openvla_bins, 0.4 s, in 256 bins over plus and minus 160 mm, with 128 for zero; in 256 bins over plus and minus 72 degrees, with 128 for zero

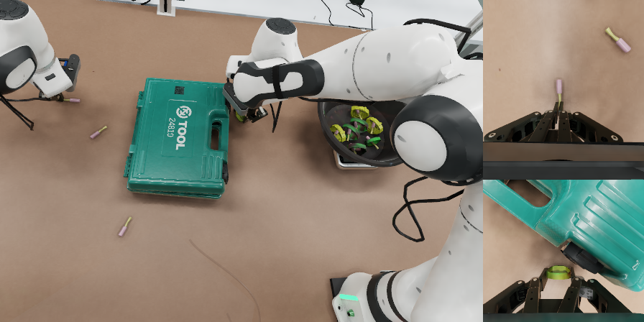R 0 -146 1004, -30 41 86, -59 -79 18, 46. L -521 -182 913, -20 41 89, 2 91 -42, 6. Camera 851, 20 -42 -89

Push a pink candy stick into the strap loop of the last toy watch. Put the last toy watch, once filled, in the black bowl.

130 123 116 128 128 128 17 137 122 109 128 128 126 0
